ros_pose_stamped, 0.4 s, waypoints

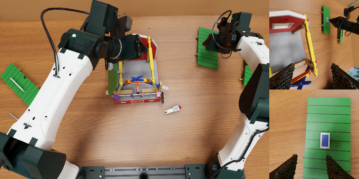R 541 -318 81, 52 14 -84, -12 -96 -24, 43. L 389 21 276, 33 -60 -73, -17 -80 58, 59. Camera 67 33 789, 35 0 -94, -2 -100 0
right_pose: {position: {x: 0.5406, y: -0.3181, z: 0.0809}, orientation: {x: -0.955, y: 0.092, z: -0.264, w: 0.101}}
right_gripper: {position: 0.0428}
left_pose: {position: {x: 0.3887, y: 0.0206, z: 0.2760}, orientation: {x: 0.930, y: -0.027, z: 0.187, w: 0.316}}
left_gripper: {position: 0.0594}

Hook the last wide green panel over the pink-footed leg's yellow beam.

right_pose: {position: {x: 0.5444, y: -0.3418, z: 0.0704}, orientation: {x: -0.954, y: 0.114, z: -0.266, w: 0.082}}
right_gripper: {position: 0.0424}
left_pose: {position: {x: 0.3885, y: 0.0206, z: 0.2759}, orientation: {x: 0.930, y: -0.027, z: 0.187, w: 0.316}}
left_gripper: {position: 0.0599}
